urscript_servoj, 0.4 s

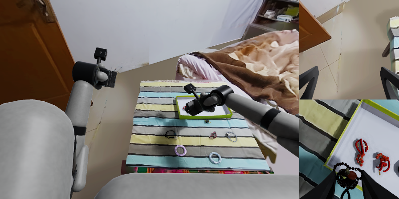R joints -27 37 -42 -90 42 46 1, 559 -150 73, 45 23 -86, 52 -85 4, 35. L joints -3 19 4 -127 9 75 0, 596 274 244, 75 12 -65, -2 -98 -21, 89. Torso joints 445. Base. Camera 66 59 659, 69 0 -72, 1 -100 1
servoj([-0.4705, 0.6419, -0.7370, -1.5783, 0.7375, 0.8079, 0.0237]) # right
rq_move(155) # right
servoj([-0.0455, 0.3336, 0.0678, -2.2184, 0.1556, 1.3155, 0.0080]) # left
rq_move(3) # left
set_torso([0.445])
set_base([0.000, 0.000, 0.0000])

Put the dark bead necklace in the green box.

servoj([-0.4366, 0.5815, -0.6295, -1.4551, 0.7497, 0.7278, 0.0417]) # right
rq_move(168) # right
